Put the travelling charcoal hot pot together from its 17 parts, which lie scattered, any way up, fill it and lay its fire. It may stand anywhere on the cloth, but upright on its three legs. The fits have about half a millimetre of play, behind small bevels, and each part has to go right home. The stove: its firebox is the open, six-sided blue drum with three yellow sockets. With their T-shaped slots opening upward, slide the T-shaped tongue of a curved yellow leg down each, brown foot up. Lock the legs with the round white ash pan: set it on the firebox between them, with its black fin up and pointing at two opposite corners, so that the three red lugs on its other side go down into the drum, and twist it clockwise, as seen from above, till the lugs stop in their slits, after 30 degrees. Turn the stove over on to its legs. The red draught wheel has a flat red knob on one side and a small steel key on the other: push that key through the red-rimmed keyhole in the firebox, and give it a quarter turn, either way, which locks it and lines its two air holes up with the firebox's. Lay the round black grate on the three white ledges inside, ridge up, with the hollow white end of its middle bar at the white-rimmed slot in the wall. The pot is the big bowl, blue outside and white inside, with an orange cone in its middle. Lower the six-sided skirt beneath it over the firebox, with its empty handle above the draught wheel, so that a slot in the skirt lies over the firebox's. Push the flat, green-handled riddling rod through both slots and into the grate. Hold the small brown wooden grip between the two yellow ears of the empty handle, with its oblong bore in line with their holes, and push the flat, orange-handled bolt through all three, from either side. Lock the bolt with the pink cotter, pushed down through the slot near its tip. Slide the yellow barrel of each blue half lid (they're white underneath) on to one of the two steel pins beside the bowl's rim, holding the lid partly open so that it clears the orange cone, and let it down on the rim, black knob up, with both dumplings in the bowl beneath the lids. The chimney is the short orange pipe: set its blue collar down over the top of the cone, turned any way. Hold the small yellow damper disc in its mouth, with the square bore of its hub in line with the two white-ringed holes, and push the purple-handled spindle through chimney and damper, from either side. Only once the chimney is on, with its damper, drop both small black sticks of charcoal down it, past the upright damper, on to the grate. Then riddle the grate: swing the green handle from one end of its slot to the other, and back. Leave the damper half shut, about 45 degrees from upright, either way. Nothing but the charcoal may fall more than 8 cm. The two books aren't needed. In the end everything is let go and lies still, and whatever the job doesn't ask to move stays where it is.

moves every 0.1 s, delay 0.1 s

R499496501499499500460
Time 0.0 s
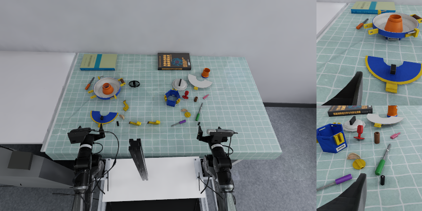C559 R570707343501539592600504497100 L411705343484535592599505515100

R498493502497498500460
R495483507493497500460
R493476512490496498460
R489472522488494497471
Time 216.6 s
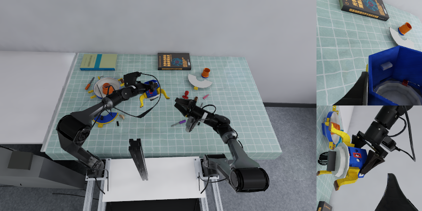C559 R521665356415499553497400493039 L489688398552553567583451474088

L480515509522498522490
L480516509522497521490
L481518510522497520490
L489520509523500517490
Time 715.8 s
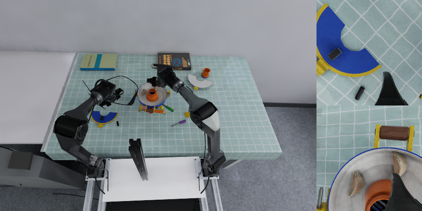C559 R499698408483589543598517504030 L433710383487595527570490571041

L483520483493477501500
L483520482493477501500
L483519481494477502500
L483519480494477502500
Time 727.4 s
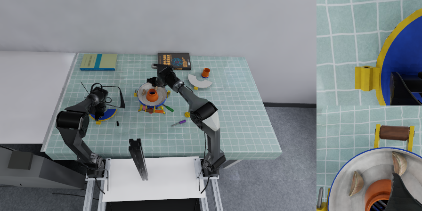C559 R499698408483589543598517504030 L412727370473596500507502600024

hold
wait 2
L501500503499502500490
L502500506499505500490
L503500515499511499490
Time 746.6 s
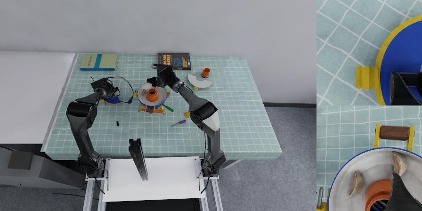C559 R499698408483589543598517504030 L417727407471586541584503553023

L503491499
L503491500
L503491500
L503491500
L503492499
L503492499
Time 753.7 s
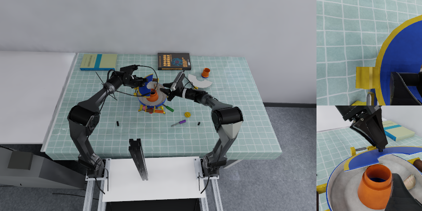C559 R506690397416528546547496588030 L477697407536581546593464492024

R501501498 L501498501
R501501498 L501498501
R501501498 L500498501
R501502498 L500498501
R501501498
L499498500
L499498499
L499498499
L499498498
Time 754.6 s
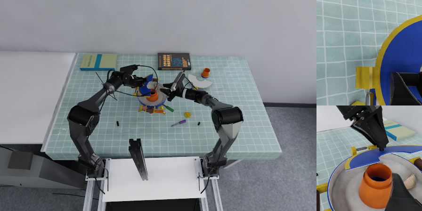C559 R506690397416528546547497588030 L477696407536581547593464492024

L499498498500500499490
L499498498
L499499498
hold
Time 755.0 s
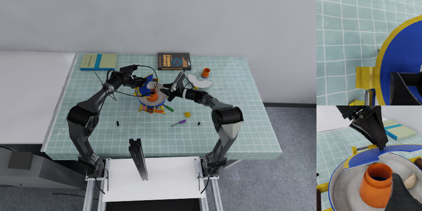C559 R506690397416528545547497588030 L477696406537581547592463492024

hold
hold
hold
hold
hold
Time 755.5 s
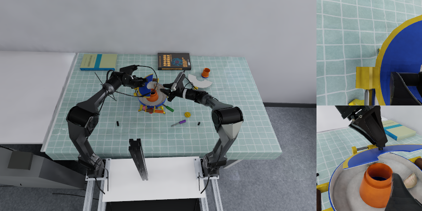C559 R506690397416528545547497588030 L477696406537580547592462492024

hold
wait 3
L500500499
L500500498
L500500497
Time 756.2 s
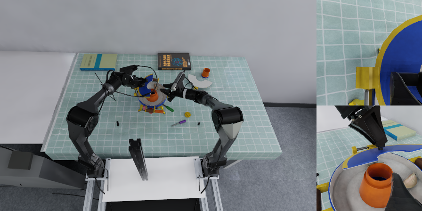C559 R506690397416528545547497588030 L477696406537580547592463492024

L500500497
L499500497
L500500497
L500500497
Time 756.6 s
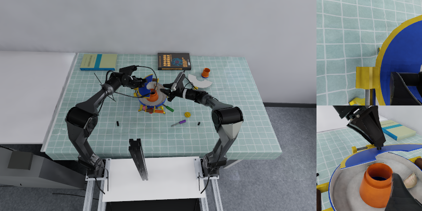C559 R506690397416528545547497588030 L477695405537580547592463492024

L500501496
L501501496
L501501496
L500501497
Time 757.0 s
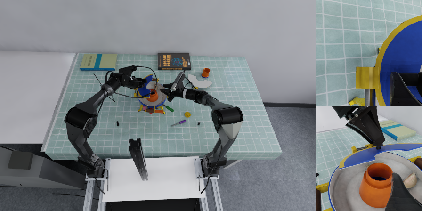C559 R506690397416528545547497588030 L477695404537580548592462491024

L500501497
L501501498
L501501498
L501501498
L501501498
L501501497
L500501498
L500501498
L500502498
L500501498
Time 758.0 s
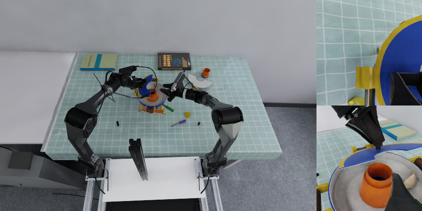C559 R506690397416528545547497588030 L477695404537580548592462492024

L500501498
L500502498
L500502498
L500501498
L500502497
L501502496
L500502494
L500501493
L499502491
L499502490
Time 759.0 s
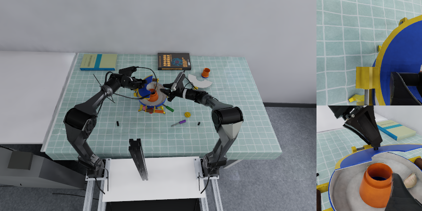C559 R506690397416528545547497588030 L477695402537580547592462492024

L499502490
L499502491
L500501495
L500501496
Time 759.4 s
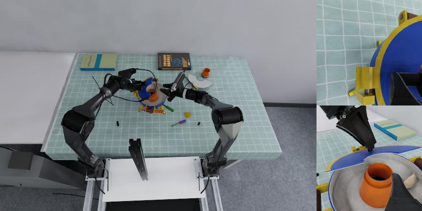C559 R506690397416528545547497588030 L476695399537580547592462492024

L500502495
L500502495
L500502495
L500502497
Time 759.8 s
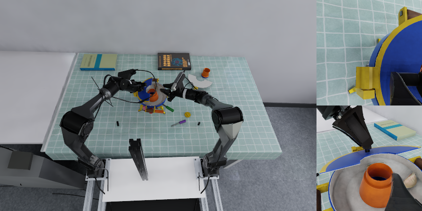C559 R506690397416528545547497588030 L476695398537580547592462492024

L500502498
L500502498
L500502498
L500502498
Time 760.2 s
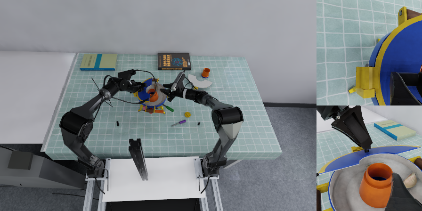C559 R506690397416528545547497588030 L476695397537580547592462492024

L500502498
L500502498
L500502499
hold
hold
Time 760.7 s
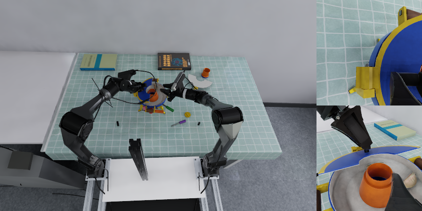C559 R506690397416528545547497588030 L476695397537580547592462492024

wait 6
L500502499499500501490
L501502499499500503490
L502503499500500507490
L503505499500500510490
L503506500500500512490
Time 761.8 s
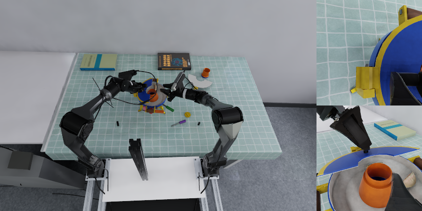C559 R506690397416528545547497588030 L476696397534581548594466491024

L503506501500500514490
L503507501500500515490
L503507501501499515490
L503507501501499515490
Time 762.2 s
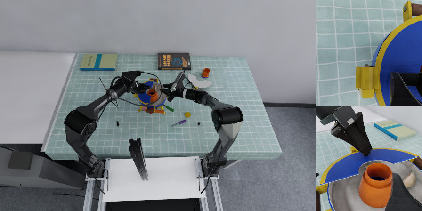C559 R506690397416528545547497588030 L477697397521585549598481491024

L502507501501499514490
L501505501500499511490
L501504501500499508490
L500503502500500504490
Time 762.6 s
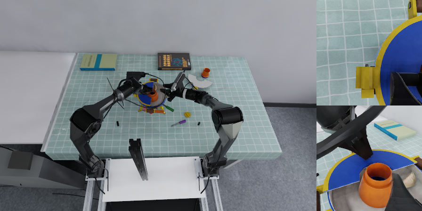C559 R506690397416528545547497588030 L478699396509586550599495491024

L500502502
L500502502
L500502502
L500502501
L500502501
L500502502
L500502502
L500502502
L500502501
L500502502
L500502501
L500501501
L500502501
L500502502
L500502501499500501514
L500502501499500501512
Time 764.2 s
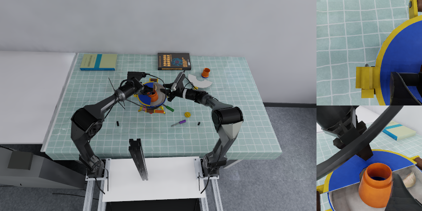C559 R506690397416528545547497588029 L478699396507586550600497491024

L500501501499500501509
L501501502
L501501502
L502502502
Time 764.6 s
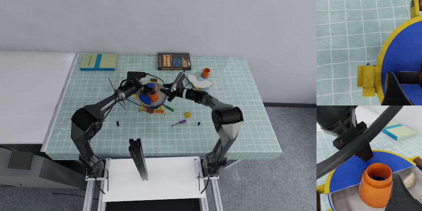C559 R506690397416528545547497588029 L478699396507586550600497491034

L501502502
L501502502
L501499500
L501496499
L501489495
L500483492
L500481492
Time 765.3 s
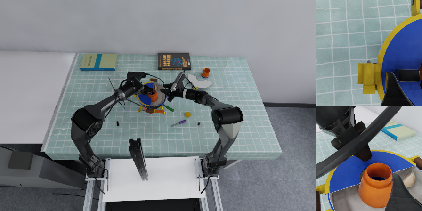C559 R506690397416528545547497588029 L477698395505587549600499492034

L500482493
L501488496
L502492498
L502494500
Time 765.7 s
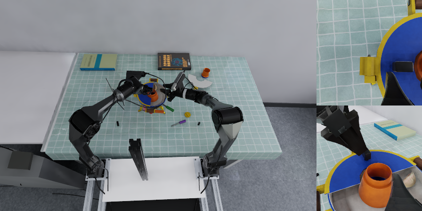C559 R506690397416528545547497588029 L477694393505587549600499492034

L502495500
L502495501
L502495500
L502495500
L502495501
L502495501
L502495500
L502495500
L502496500
L502496500
R502501504499502500515 L501496501
R505501508499505500515 L501496501
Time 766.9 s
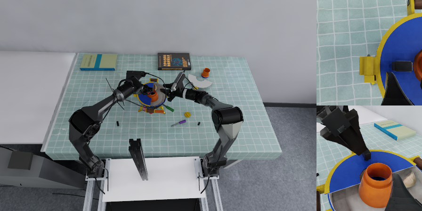C559 R506690397416528545547497588033 L477694393505587549600499492034

R511503517498511499508 L502495500
R518505525496516497500 L501495501
R525507531495521496500 L501496501
R529507533494524496500 L502495500
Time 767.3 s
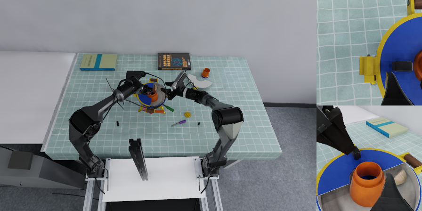C559 R509691401421531553555498584044 L477694393505587549600499492034

R533506532493526497500 L502496501
R535506530493526497500 L501496501
R536507526492526498500 L501496500
R537508523491525498500 L502496500
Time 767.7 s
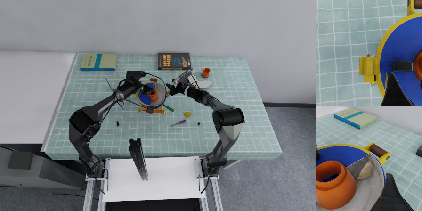C559 R519694410438539569575500567044 L477694393505587549600499492034

R538509519491525498500 L502496500
R539509516491524498500 L502496501
R539509512490524498500 L501496501
R539510509490524498500 L501496501
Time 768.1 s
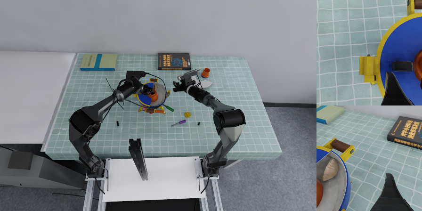C559 R531698415459548578589504545044 L477694393505587549600499492034

R540510506489524499500 L502495501
R539510503489524499500 L502496500
R538510499489523499500 L501496500
R538511496488523499500 L501496501
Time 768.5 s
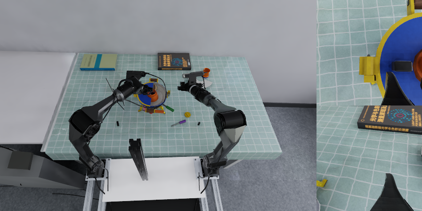C559 R544702416480558579598505521044 L477694393505587549600499492034

R535513499488523500500 L501496501
R533516502487523500500 L501496501
R529521509486522499500 L501496501
R526529513485521500500 L501496501
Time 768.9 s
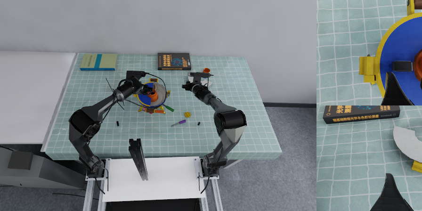C559 R554706415499568574600506496044 L477694393505587549600499492034

R522532512484520500500 L501496501
R518530509485518501500 L501496501
R514526506488514500500 L501497501
R511522504490512500500
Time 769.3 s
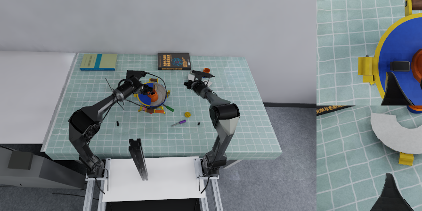C559 R561714419512578561597505474044 L478693393506587549600498491034

R509519502491510500500
R507516501492509501500
R506514500493507501500
R505513500494506501500
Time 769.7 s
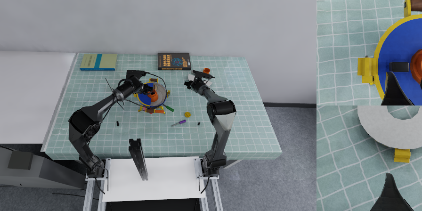C559 R563720420517583553594503465044 L478693393506587550600498491034

R504510500495505500500
R504510500495504500500
R504511499494505500500
R503511499495504500500
